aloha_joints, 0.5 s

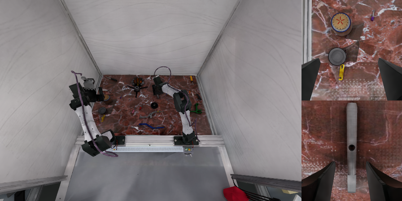R joints 27 129 98 -29 7 12, 469 -77 24, 50 12 -86, 24 -97 0, 48. L joints 29 61 72 -53 22 19, 265 395 275, 78 0 -62, 0 -100 1, 89. Camera -178 4 964, 51 -1 -86, 0 -100 1
[0.498, 1.073, 1.257, -0.927, 0.391, 0.327, 1.00, 0.472, 2.255, 1.714, -0.506, 0.122, 0.205, 0.54]

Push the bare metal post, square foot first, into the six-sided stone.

[0.498, 1.073, 1.257, -0.927, 0.391, 0.327, 1.00, 0.471, 2.263, 1.713, -0.500, 0.124, 0.200, 0.54]
